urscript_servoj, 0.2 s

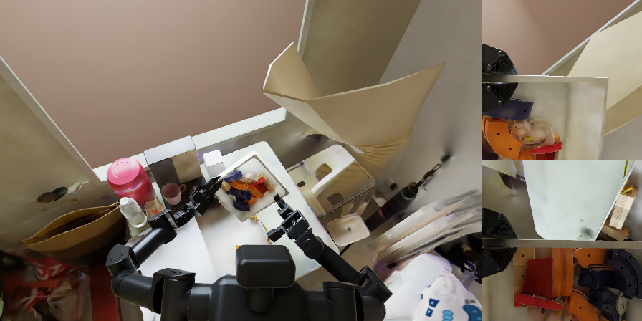R joints -17 -42 43 -118 82 8 45, 526 -97 281, 83 27 -49, 20 67 72, 10. L joints -27 59 -54 -88 15 -30 12, 561 190 361, 81 -58 7, -42 -66 -62, 10. Camera -106 42 1516, 56 4 -83, 7 -100 0
servoj([-0.3032, -0.7312, 0.7537, -2.0533, 1.4371, 0.1455, 0.7839]) # right
rq_move(230) # right
servoj([-0.4766, 1.0219, -0.9338, -1.5351, 0.2532, -0.5297, 0.2118]) # left
rq_move(231) # left

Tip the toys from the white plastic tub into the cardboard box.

servoj([-0.2767, -0.7105, 0.7826, -2.0206, 1.5174, 0.1775, 0.6832]) # right
rq_move(255) # right
servoj([-0.4465, 1.0194, -0.9279, -1.4953, 0.1665, -0.5972, 0.3014]) # left
rq_move(255) # left
